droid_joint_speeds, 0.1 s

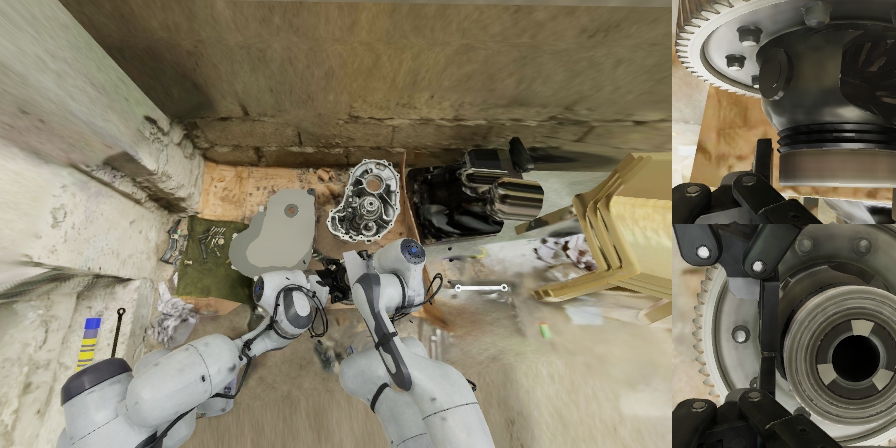R joints 10 -52 -22 -168 3 114 80, 261 -278 229, -6 34 -94, 99 10 -3, 71. L joints -71 1 5 -134 -95 165 103, 259 -255 235, 3 -74 -67, 99 10 -7, 70. Camera 180 -195 1236, 27 -4 -96, -13 -99 0

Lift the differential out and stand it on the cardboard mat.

[0.06, 0.35, -0.15, -0.17, 0.01, 0.39, -0.34, 0.65, -0.03, 0.29, 0.00, 0.13, -0.88, 0.11, 0.73, 0.66]
